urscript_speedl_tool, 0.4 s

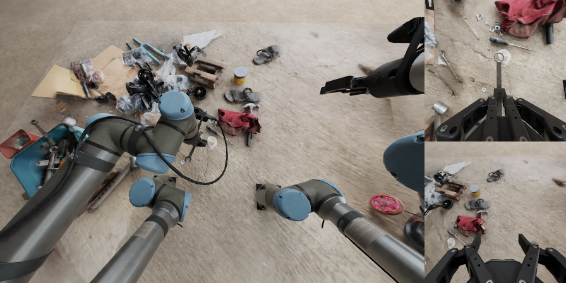R 389 329 269, 3 87 49, 100 0 -7, 87. L -99 543 162, 0 100 0, 93 0 -38, 13. Camera 760, -3 95 30, 100 3 0

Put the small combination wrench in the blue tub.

speedl(in_tool([0.000, 0.000, 0.000, 0.00, 0.00, 0.00]), a=5) # right
rq_move(1) # right
speedl(in_tool([0.068, -0.268, -0.078, 0.00, 0.00, -0.91]), a=5) # left
rq_move(254) # left
